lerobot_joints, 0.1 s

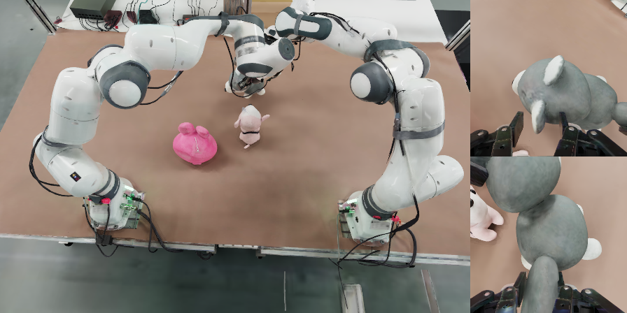R joints 24 45 4 -74 24 110 -91, 585 -106 146, -29 30 -91, 92 36 -18, 38. L joints -40 40 -27 -77 46 100 -122, 474 -2 211, 35 31 -88, 71 -71 3, 44. Camera -265 7 1064, 41 2 -91, 6 -100 1
{"right_j1.pos": 24.2, "right_j2.pos": 44.7, "right_j3.pos": 3.8, "right_j4.pos": -73.9, "right_j5.pos": 23.5, "right_j6.pos": 110.3, "right_j7.pos": -90.8, "right_grip.pos": 46, "left_j1.pos": -40.1, "left_j2.pos": 40.1, "left_j3.pos": -26.7, "left_j4.pos": -77.2, "left_j5.pos": 46.3, "left_j6.pos": 99.6, "left_j7.pos": -122.1, "left_grip.pos": 52}

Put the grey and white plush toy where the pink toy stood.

{"right_j1.pos": 24.2, "right_j2.pos": 44.7, "right_j3.pos": 3.7, "right_j4.pos": -74.0, "right_j5.pos": 23.6, "right_j6.pos": 110.3, "right_j7.pos": -91.0, "right_grip.pos": 0, "left_j1.pos": -38.8, "left_j2.pos": 38.8, "left_j3.pos": -27.1, "left_j4.pos": -80.3, "left_j5.pos": 46.4, "left_j6.pos": 102.3, "left_j7.pos": -122.7, "left_grip.pos": 3}
